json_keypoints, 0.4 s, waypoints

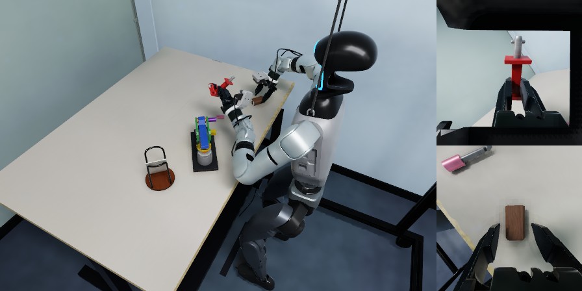R 294 -307 30, 28 42 -87, 83 -56 0, 54. L 346 -46 216, 79 -47 39, -19 -80 -56, 14. Camera -94 711 843, 35 -59 -73, -86 -52 1
{"right": {"points": [261.0, -357.0, 133.4, 263.9, -286.2, 29.7, 325.0, -327.8, 29.4]}, "left": {"points": [250.3, 9.9, 169.0, 342.3, -59.5, 206.5, 348.8, -32.4, 225.5]}}

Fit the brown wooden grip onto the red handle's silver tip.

{"right": {"points": [263.1, -351.2, 120.0, 265.8, -280.3, 16.3, 327.2, -321.9, 16.0]}, "left": {"points": [250.3, 9.9, 169.1, 343.6, -54.0, 210.5, 347.5, -37.9, 221.7]}}
